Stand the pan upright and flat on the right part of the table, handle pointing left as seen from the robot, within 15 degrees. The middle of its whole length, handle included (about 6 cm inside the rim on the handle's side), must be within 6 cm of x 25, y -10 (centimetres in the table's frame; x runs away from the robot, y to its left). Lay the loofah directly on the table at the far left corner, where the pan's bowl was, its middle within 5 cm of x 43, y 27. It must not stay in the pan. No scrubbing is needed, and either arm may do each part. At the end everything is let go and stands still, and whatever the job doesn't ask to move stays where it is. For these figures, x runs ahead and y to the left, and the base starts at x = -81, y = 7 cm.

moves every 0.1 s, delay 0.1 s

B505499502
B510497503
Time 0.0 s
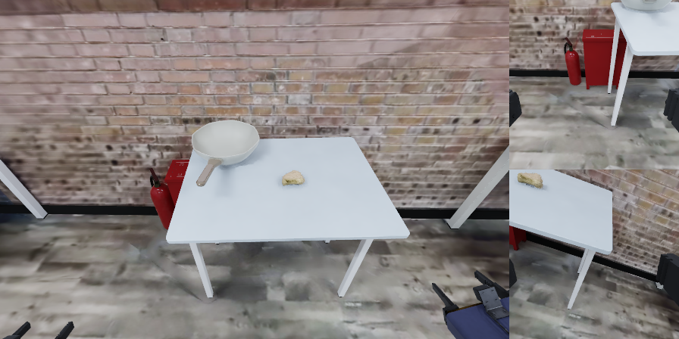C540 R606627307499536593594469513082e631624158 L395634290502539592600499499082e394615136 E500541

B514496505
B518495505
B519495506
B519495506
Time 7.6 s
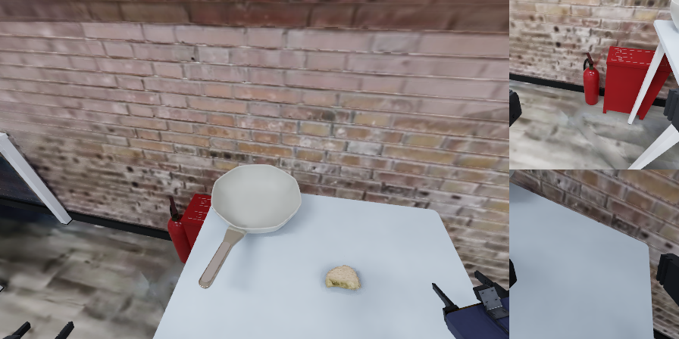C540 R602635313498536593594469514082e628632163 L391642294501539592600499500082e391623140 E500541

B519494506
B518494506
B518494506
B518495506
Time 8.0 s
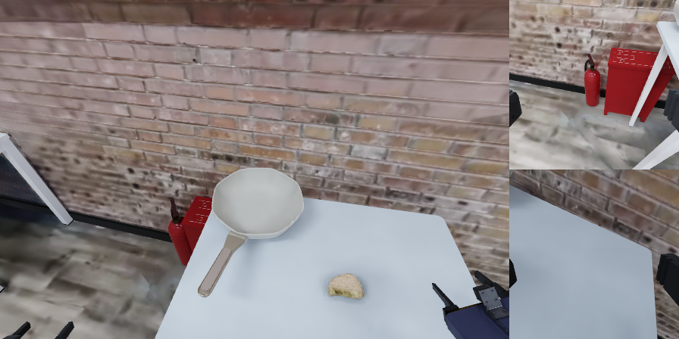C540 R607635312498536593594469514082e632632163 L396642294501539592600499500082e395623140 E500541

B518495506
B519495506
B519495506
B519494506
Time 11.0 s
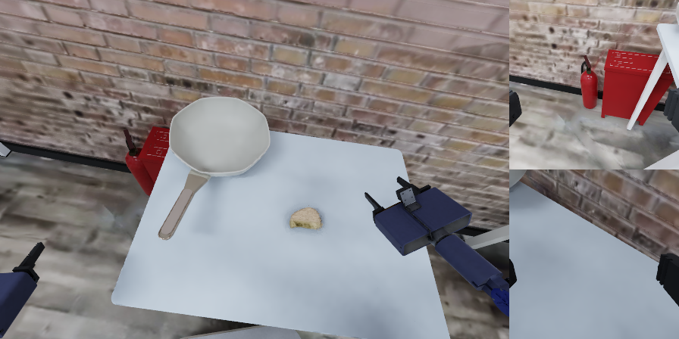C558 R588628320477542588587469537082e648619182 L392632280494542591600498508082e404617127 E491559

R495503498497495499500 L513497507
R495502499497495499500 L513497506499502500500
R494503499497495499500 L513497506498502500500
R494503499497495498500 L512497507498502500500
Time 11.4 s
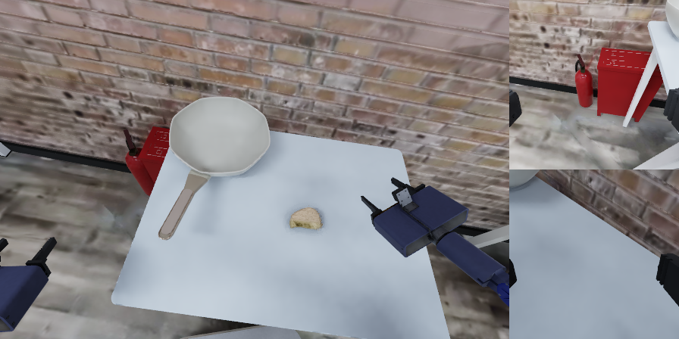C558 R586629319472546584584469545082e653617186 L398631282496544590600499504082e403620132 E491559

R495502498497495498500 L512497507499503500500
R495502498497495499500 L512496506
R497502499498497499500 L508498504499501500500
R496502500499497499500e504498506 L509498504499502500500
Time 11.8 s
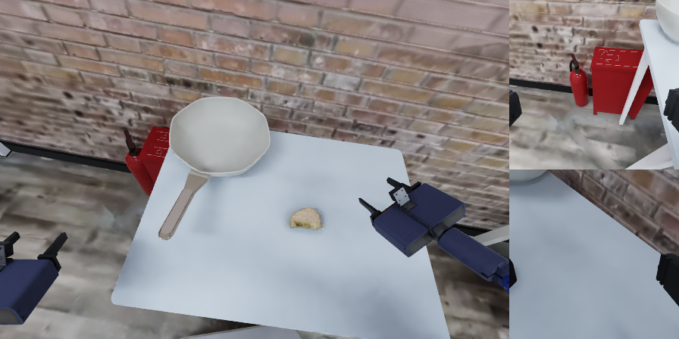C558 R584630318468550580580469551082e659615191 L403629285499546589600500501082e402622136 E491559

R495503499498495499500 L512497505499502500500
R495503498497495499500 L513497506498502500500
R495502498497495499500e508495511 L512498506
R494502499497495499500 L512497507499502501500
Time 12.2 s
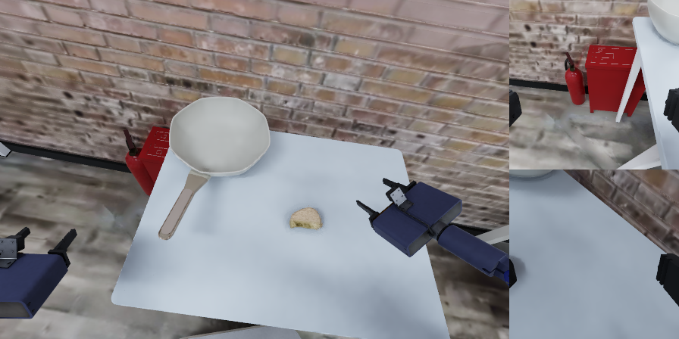C558 R582631318463553576576470557082e662613195 L407629287501548588600500499082e402624141 E491559

R495503499497495499500 L513497506499502501500
R496502499498497499500 L509498505
R496502499498497499500 L509499504499502500500
R495502499498495499500 L511498505
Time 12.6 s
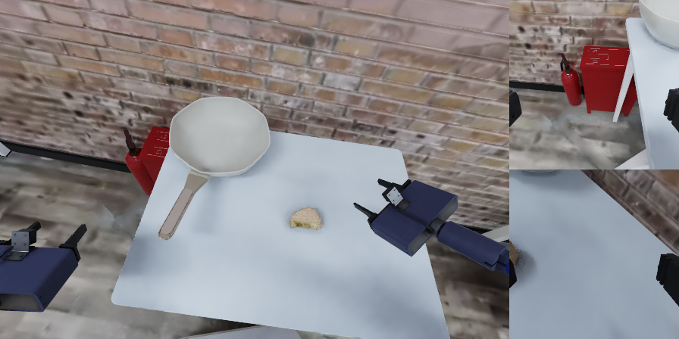C558 R580632317460557572572471563082e665611200 L412628289503549587600500496082e404626145 E491559

R495502498497495498500 L513497506498502500500
R495503498497495498500 L514498506
R495503499498495499500 L513497506499502500500
R495503499497495499500 L513498506
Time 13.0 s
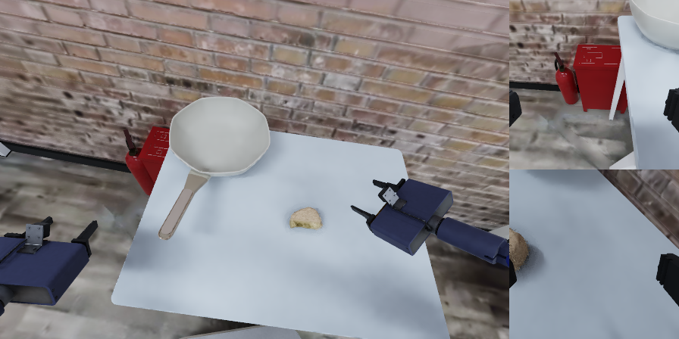C558 R578633316456560566567472569082e668608205 L417627291505551586600500494082e405628150 E491559

R496502499498497499500 L509498504499501500500
R496501499498497499500 L509499504499502500500
R495502498497496499500 L511499505
R495502499497495499500 L513498506499502500500
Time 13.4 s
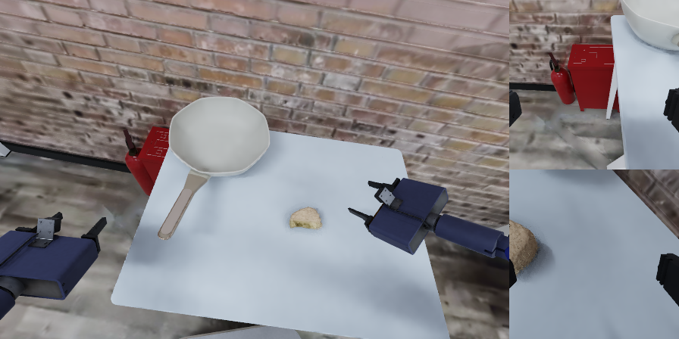C558 R576634315453563562562474574082e670606209 L421626293507552585600500491082e407630155 E491559

R495503498497495499500 L514498505498502500500
R495503498498495499500 L513498505
R495503499498495499500 L513498506499501500500
R496502499498497499500 L509499504
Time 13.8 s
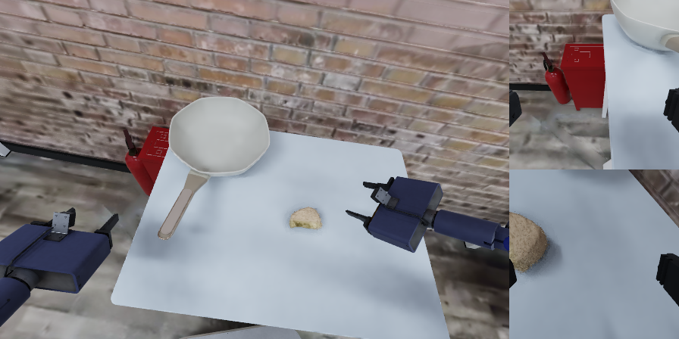C558 R574635315450566556556476579082e672604214 L427626295509554584599500489082e409631159 E491559

R496501499498497499500 L509498504499502500500
R495502499497495499500 L512499504
R495503499497495499500 L513498505499501501500
R495503499497495499500 L513499505498501501500
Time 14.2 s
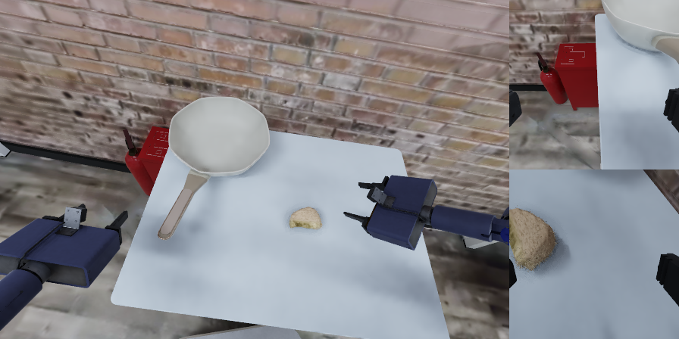C558 R572636314448569550551478583082e672603218 L432625297511555583599500487082e412632164 E491559

R495502498497495498500 L514499505498502500500
R495502498497495498500 L514498505
R496501499498497499500 L509499504
R496502499498497500500 L509499504499501500500
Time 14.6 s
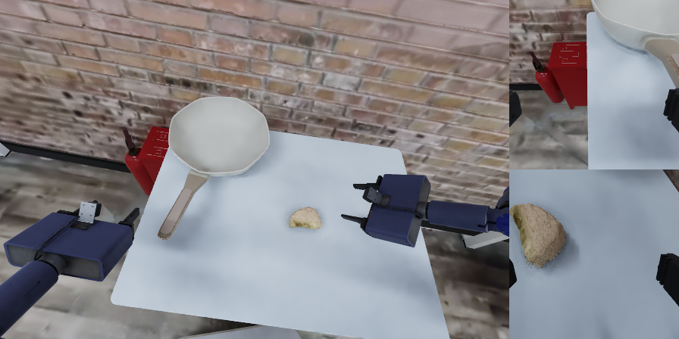C558 R571638313446572544545481587082e672602223 L437625299512557581599500485082e415632169 E491559

R495503499498496499500 L512499504
R495502499498495499500 L514498505499502500500
R495502499497495499500 L513499505
R494503498497496499500 L513499505499501500500
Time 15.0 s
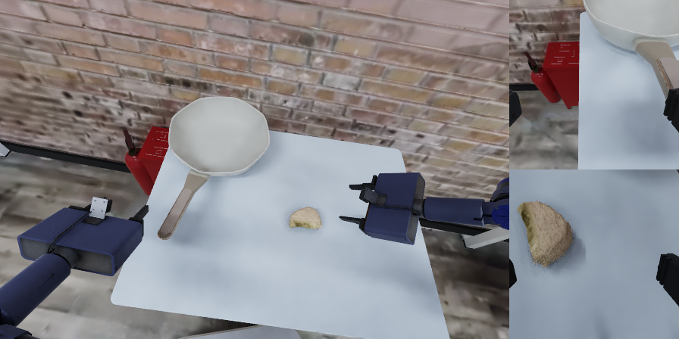C558 R569639313445575538539483591082e671602227 L442625301514558580599500483082e417632172 E491559

R494502499497495499500 L514499504498501500500
R496501499498496499500 L509499503
R496501499498497499500 L509499503499501500500
R495502499498496499500 L512500504
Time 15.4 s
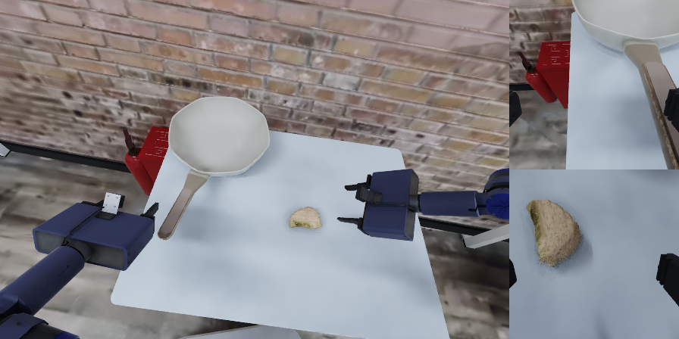C558 R567640312444577532533486593082e669602231 L446625302515560578598500482082e420632176 E491559

R495502499497495499500 L514499505499501501500
R495503499497495499500 L514500504499502501500
R495502499497495499500 L513499504
R494502498497496499500 L512500504499501500500
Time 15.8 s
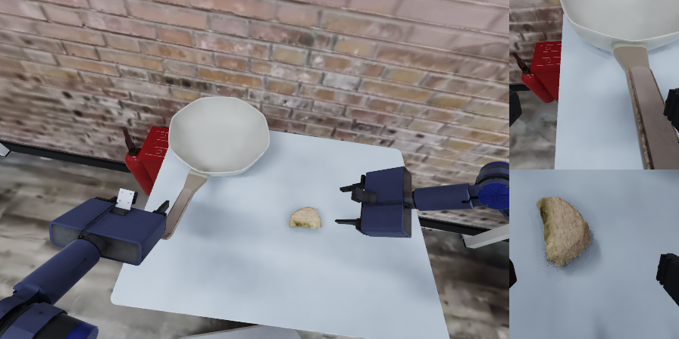C558 R565641311444579524526489596082e667603235 L452625304516561577598500480082e423632179 E491559

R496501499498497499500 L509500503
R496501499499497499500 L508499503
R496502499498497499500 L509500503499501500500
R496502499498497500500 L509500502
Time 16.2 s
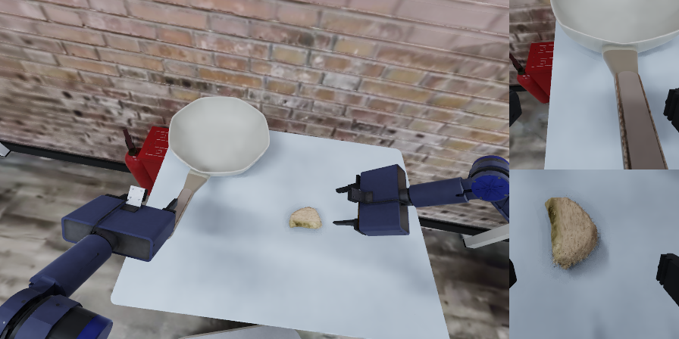C558 R563642311444581519521492597082e665604238 L456625305516562576598500479082e425631182 E491559

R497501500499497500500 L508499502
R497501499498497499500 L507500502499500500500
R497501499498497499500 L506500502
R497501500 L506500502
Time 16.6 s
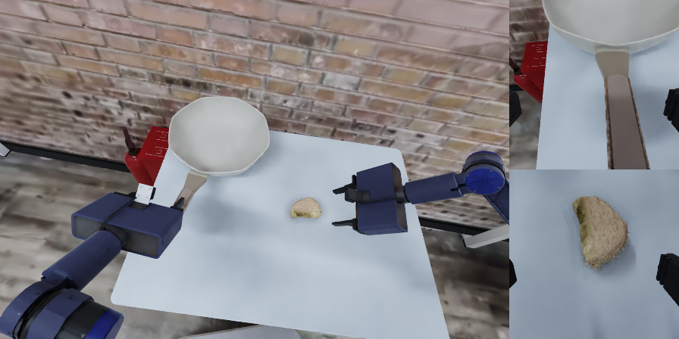C558 R562642310444582514517494598082e663604240 L459625306517563576598500478082e427631184 E491559

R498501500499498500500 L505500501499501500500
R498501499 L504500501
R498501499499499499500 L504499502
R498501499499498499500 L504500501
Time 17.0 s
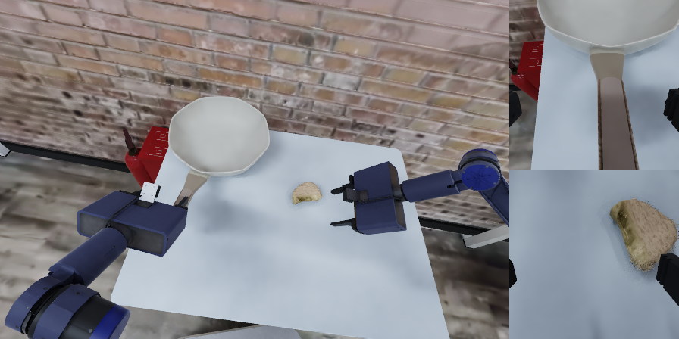C558 R561643310444582512514496599082e661605242 L461625307518564575597500477082e429630185 E491559

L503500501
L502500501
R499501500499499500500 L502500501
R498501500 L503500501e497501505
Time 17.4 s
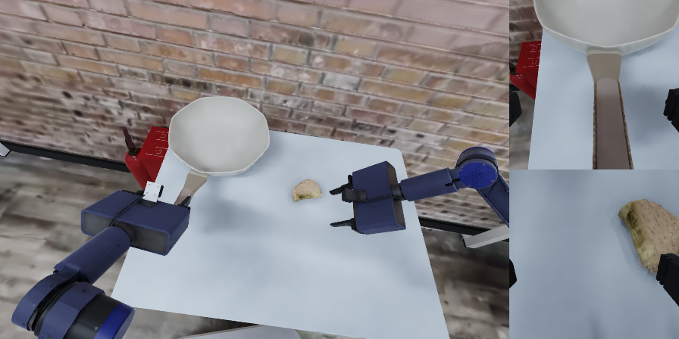C558 R561643310444582510513496599082e661605243 L462625307518564575597500477082e429630186 E491559

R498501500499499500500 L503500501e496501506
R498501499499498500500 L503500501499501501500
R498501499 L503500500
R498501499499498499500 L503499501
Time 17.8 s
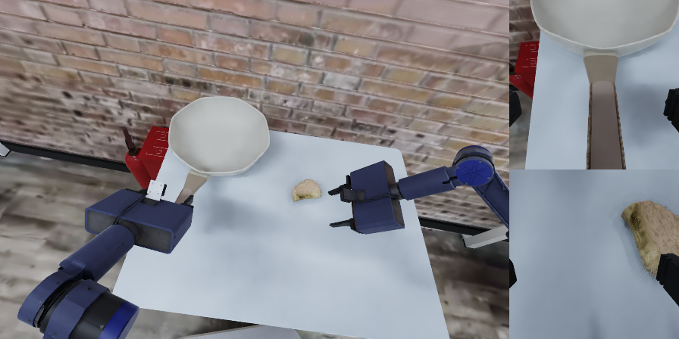C558 R560644310444583508511497599082e660605244 L464625308518565574597500477082e429630187 E491559

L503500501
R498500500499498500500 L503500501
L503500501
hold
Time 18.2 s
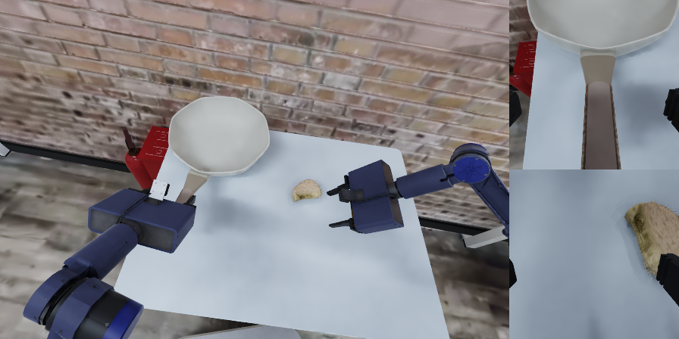C558 R560644310445583506509498600082e659605245 L465625308518565574597500476082e429630188 E491559

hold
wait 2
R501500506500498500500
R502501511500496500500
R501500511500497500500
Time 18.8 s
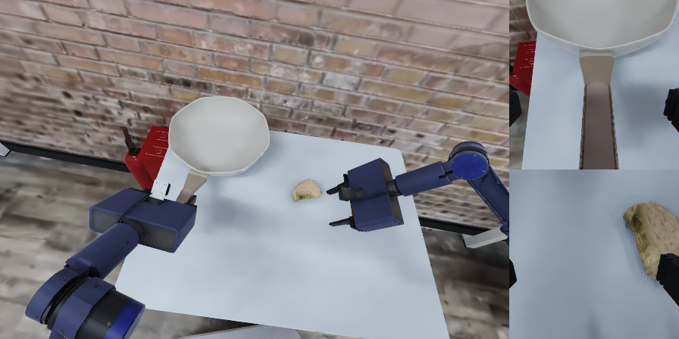C558 R560644311445583505507499600082e658605246 L465625308518565574597500476082e429630188 E491559

R501499512500497500500
R501499513500496500500
R501499514500496500500
R501499514500496500500
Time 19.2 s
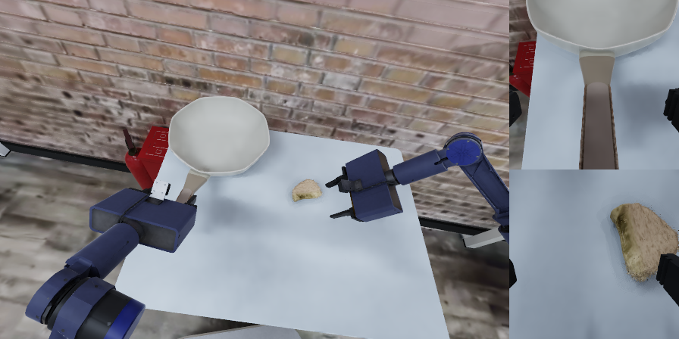C558 R561644316445583502501499600082e655605251 L465625308518565574597500476082e429630188 E491559

R501500514499496500500
R501500514499496500500
R501499513500496500500
R501499512500496500500
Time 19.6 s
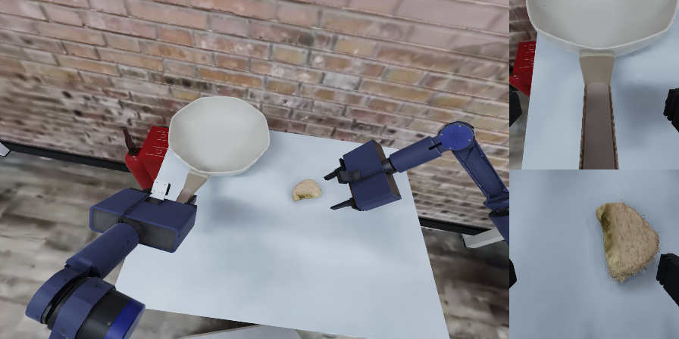C558 R561644322445583498495499600082e651604256 L465625308518565574597500476082e429630188 E491559

R501499511500497500500
R501499509500498500500
R501500508500498500500
R501500508500497500500
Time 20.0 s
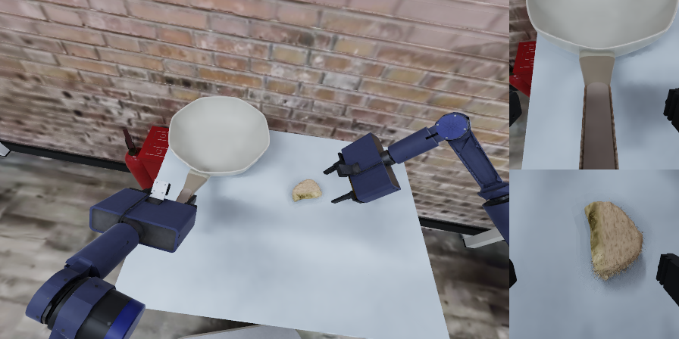C558 R562644326445583496491499600082e649603260 L465625308518565574597500476082e429630188 E491559

R501499507
R500499506500498500500
R500500506
R500500505
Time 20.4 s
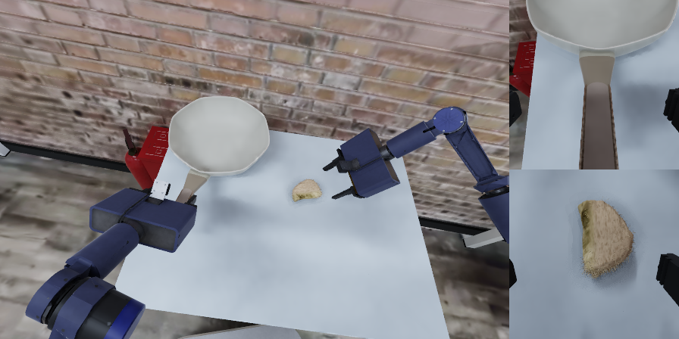C558 R562644329445583494487499599082e647603262 L465625308518565574597500476082e429630188 E491559

R500500504500498500500
R500500503
R500500503
R501500503
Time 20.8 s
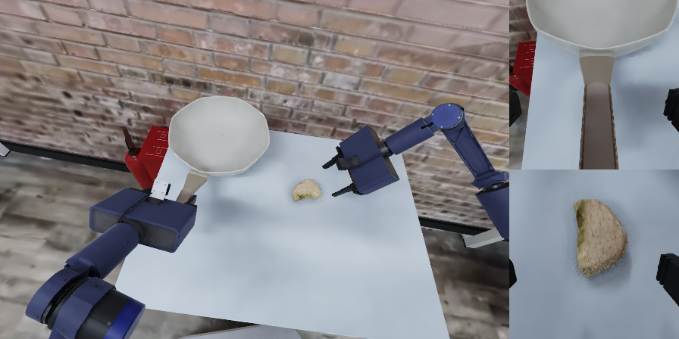C558 R562644331445583493486499599082e646602264 L465625308518565574597500476082e429630188 E491559

R501500503500499500500
R500500503
R500500504
R500500504500499500500
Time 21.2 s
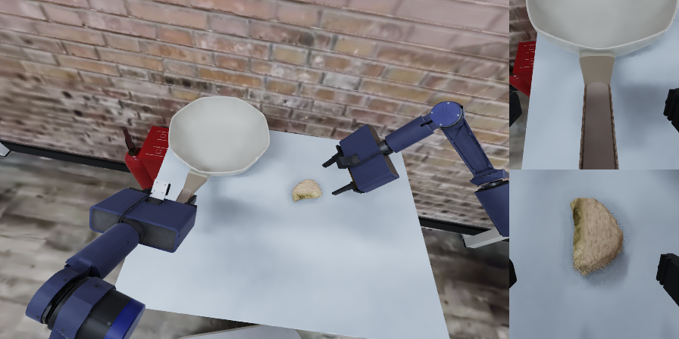C558 R563644332445583492485499599082e645602265 L465625308518565574597500476082e429630188 E491559

R500500503
R500499503500498500500
R500500503
R500500504
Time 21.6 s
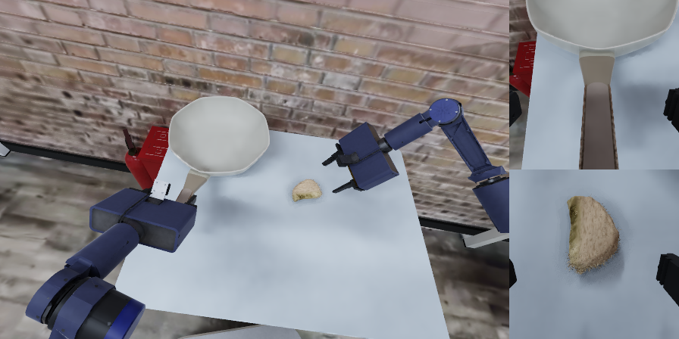C558 R563644334445583491483499599082e644601266 L465625308518565574597500476082e429630188 E491559

R500500503
hold
hold
hold
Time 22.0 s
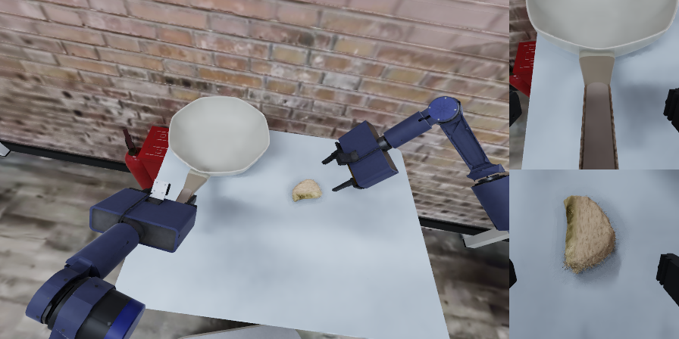C558 R563644335445583491483499598082e643601267 L465625308518565574597500476082e429630188 E491559

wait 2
R497505500500499500500 L501505502
R494510499 L502510504
R495509499 L501509503
R495509499 L502509502
R493511498 L502511504
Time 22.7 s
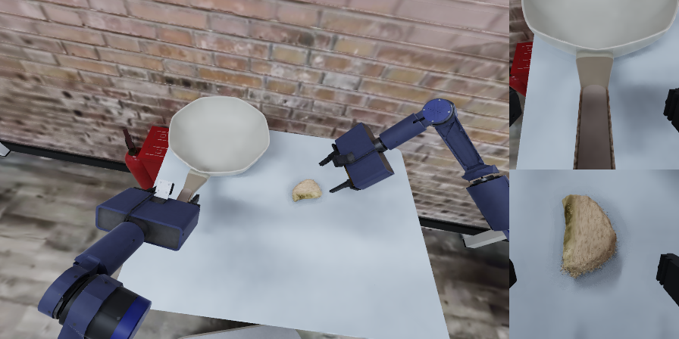C558 R561646334446583491482499598082e642602267 L467627310518565574597500476082e429630188 E491559

R492512498 L502512504
R492512498 L502512504
R492512498 L502512504
R494508499 L501508503
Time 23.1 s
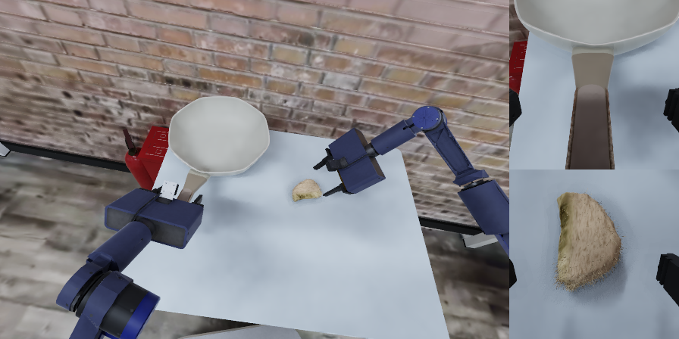C558 R558651334446583491482499598082e640604266 L468632312518564574597500476082e428630188 E491559

R494508499 L500508503
R493511499 L501510504
R492512498 L501511505
R492512498 L501511504
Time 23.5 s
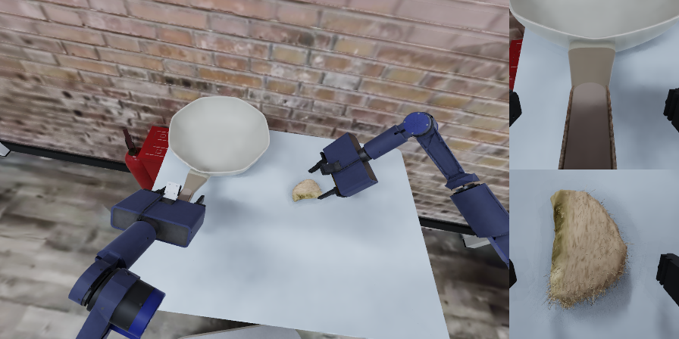C558 R556655333446583491482499598082e638606265 L468636313518565574597500476082e427631187 E491559

R494509499 L501509503
R494508499 L500508503
R494509499 L500508504
R494508499 L500508503
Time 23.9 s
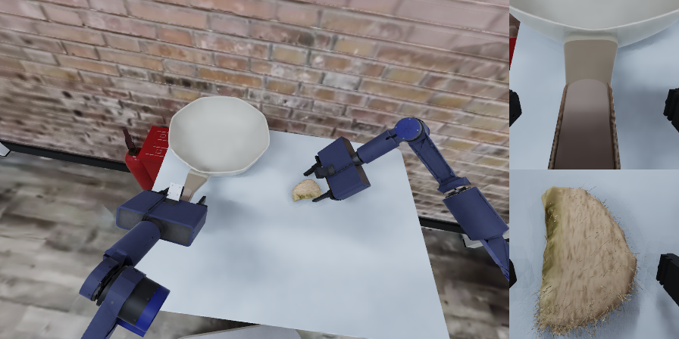C558 R553659333446583491482499598082e635607265 L469640315518565574597500476082e426631187 E491559

R495506499 L500507502
R498503500500499500460 L500504501500500500460
R499501500500499500460 L500501500500500500460
R500500500500500500460 L500500500500500500460
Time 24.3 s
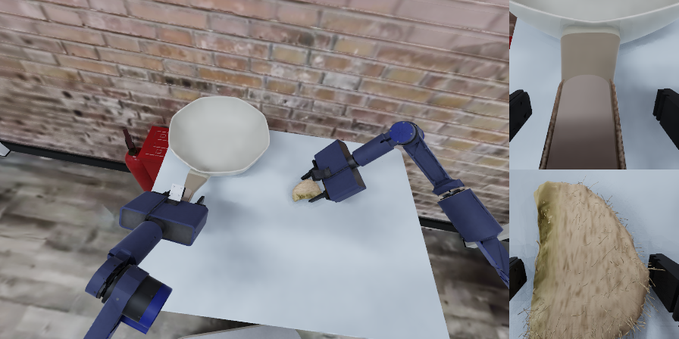C558 R552662332446583490481499598062e634608265 L469642315518565574597500476062e426631187 E491559

R500500500500500500460 L500500500500500500460
R500500500500500500460 L500500500500500500460
R500500500500500500460 L500500500500500500470
R500500500500500500460 L500500500500500500470
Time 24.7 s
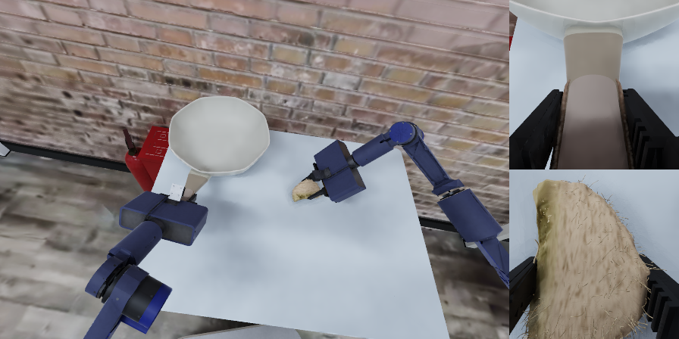C558 R552662332446583490481499598049e634608265 L469642315518565574597500476031e426631187 E491559

L500500500500499500470
R500494500 L500498500
R500488500 L500495500
R500488500 L499494501
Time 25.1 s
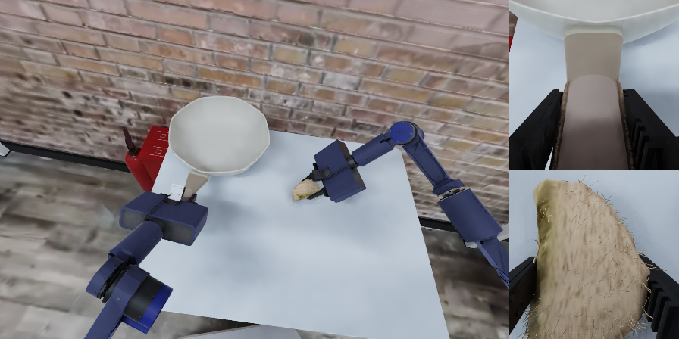C558 R551661332446584490481499598049e634608265 L469642315518565574597500477031e426631187 E491559

R500488500 L500495500501500499490
R500486501 L500496500
R500485501 L500496500
R500486501 L500495501
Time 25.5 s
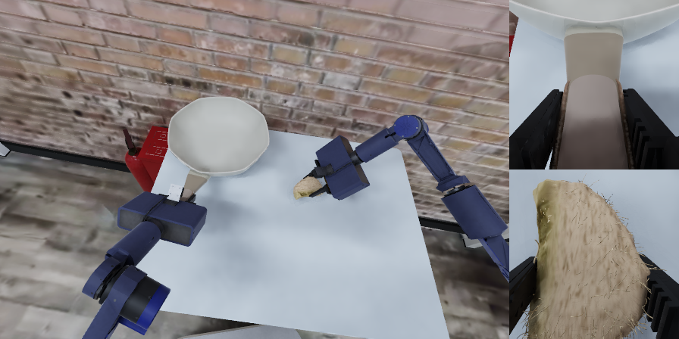C558 R551656332446584490481499598049e635607266 L468641315518565574597500477031e426631187 E491559

R500486501500501500490 L500495501501500500490
R500486501 L499495501
R500491500 L499496500
R500490501500501500490 L500496500
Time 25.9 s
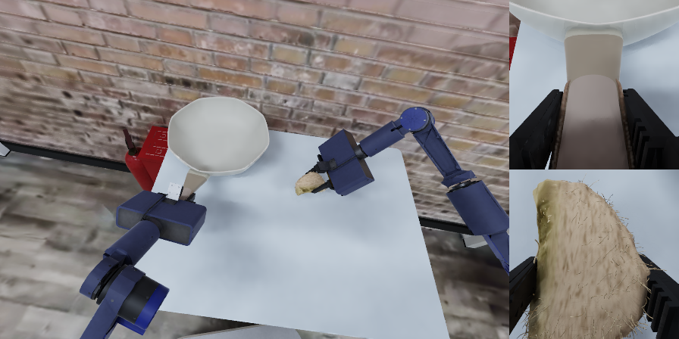C558 R551650332446584490481500598049e636605267 L468640315518565574597500477031e426631187 E491559

R500487503500502500490 L500496501501500500490
R500486504500502500490 L500495501
R500486503500502500490 L500495501502500500490
R501486503500503500490 L500495501
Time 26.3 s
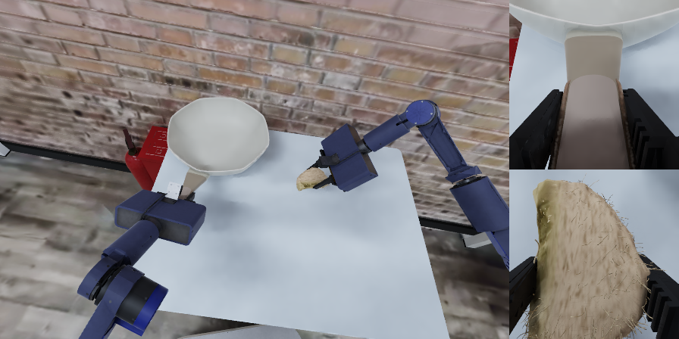C558 R551645333446584492484500599049e636604268 L468639315518564575597500477031e426631187 E491559

R501486503 L500496500
R501486503500502500490 L500495500
R500491502 L500495501
R500492503501502500490 L500495501
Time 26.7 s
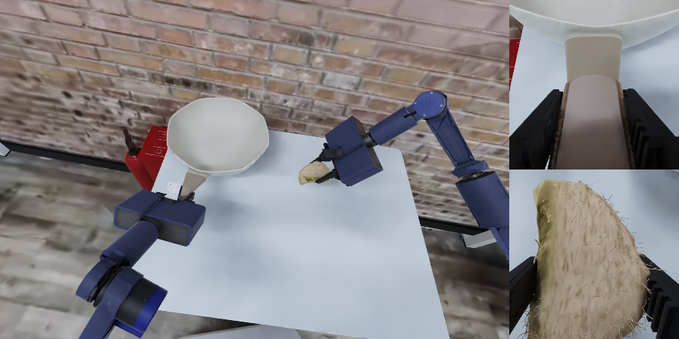C558 R552639334445584493488500599049e636603269 L468638314518564575597501476031e426631187 E491559

R500491504500503500490 L500495501502500499490
R501490505500503500490 L501494502
R500490504500503500490 L500494501
R500491503 L500495501
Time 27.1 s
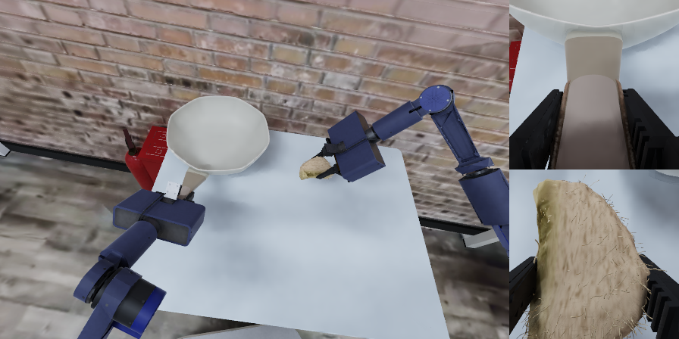C558 R552635336445583496492500600049e636602270 L468637314518563575597500476031e426631187 E491559

R500492503500502500490 L500495502
R501493503500503500490 L501495501
R500494502 L501495501
R500495502500501500490 L500496502
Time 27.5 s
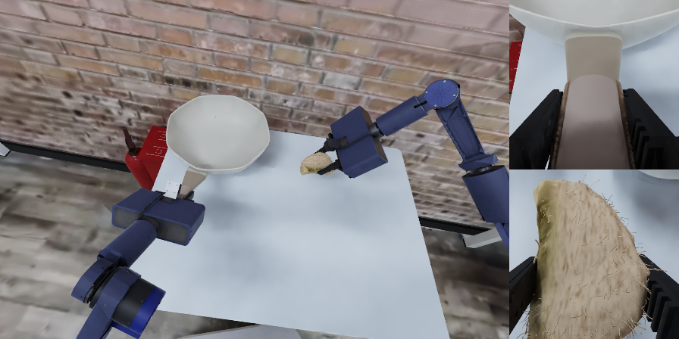C558 R552632337445583497495500600049e637601271 L468636314518563575597500476031e426631187 E491559

R500495502500502500490 L500496501
R500495502 L500495501
R500497501 L500496501
R500498501 L500496501502499500490
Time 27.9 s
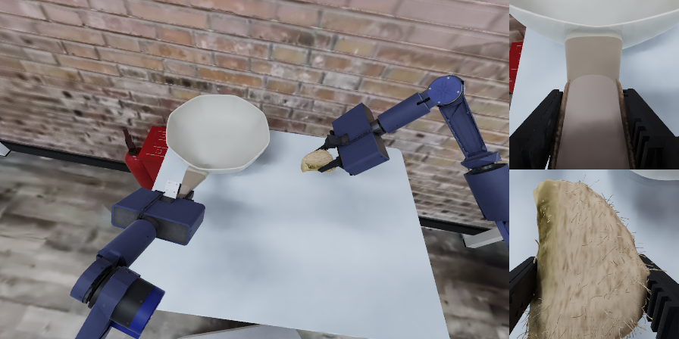C558 R552630338445583499497500600049e636601271 L468636314518563575597500476031e427631188 E491559

R500497501500501500490 L501496502
R500496502 L501496502
R500497502500501500490 L500496501
R500497501 L500496501
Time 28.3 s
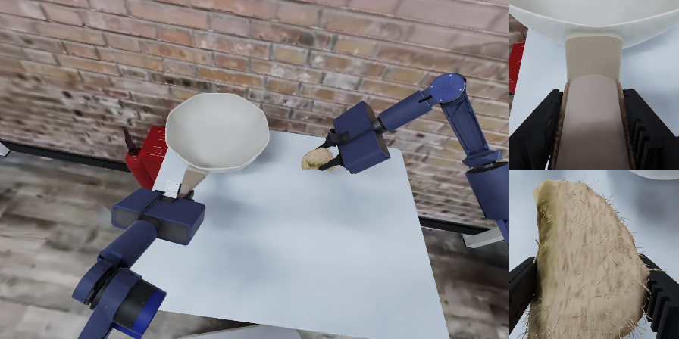C558 R552629338445583499498500600049e636600272 L468635314518563576597500477031e427631187 E491559

R500497501500501500490 L500496501
R500497501 L500496501
R500497501500501500490 L501495502
R500497501 L501495502
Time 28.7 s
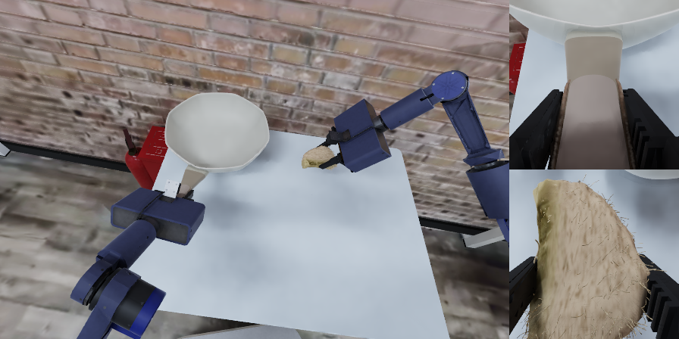C558 R552628339445583500500500600049e636600272 L468635314518563576597500477031e427631187 E491559

R501497502500501500490 L500495501
R501496502 L500496501502500499490
R500497501500501500490 L500496501
L500497501
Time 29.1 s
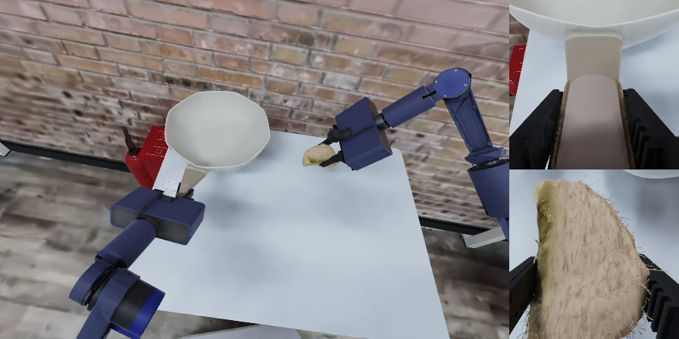C558 R552627339445583501501500600049e636600273 L468634314518562576597500477031e427631187 E491559

L500497501
L500497501
L501497501
L500498501
hold
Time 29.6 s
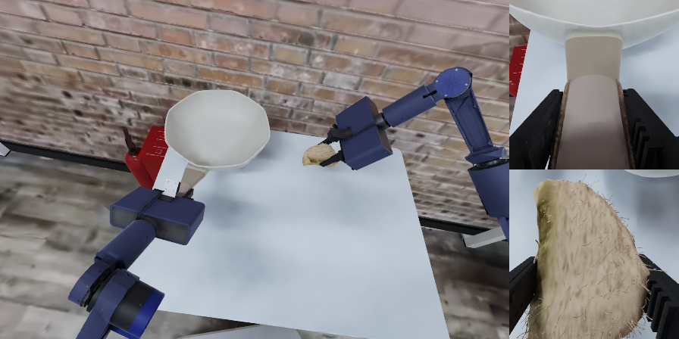C558 R552626339445583501501500600049e636600273 L468633315518561577597500477031e427631187 E491559

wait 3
R499498501500501500490 L505500500500504500490
R499496503500502500490 L510500501500507500490
R499495503500503500490 L513500501500509500490
R499494504501503500490 L513500501500510500490
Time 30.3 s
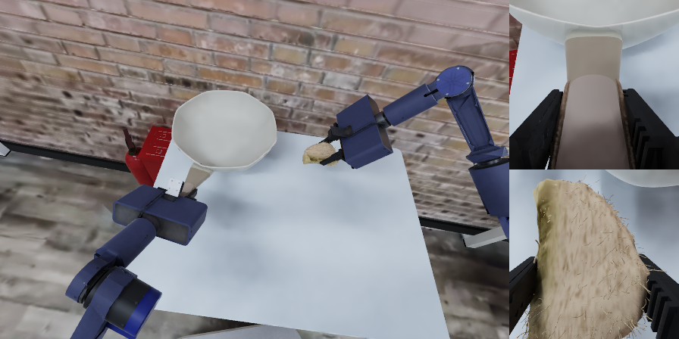C558 R552625340445583502504500600049e636599273 L471633315524561575595500470031e425631189 E491559

R498494504501503500490 L514500501500511500490
R499496502 L509500501500507500490
R499496503500502500490 L509500501500507500490
R498495505500503500490 L513500500500509500490
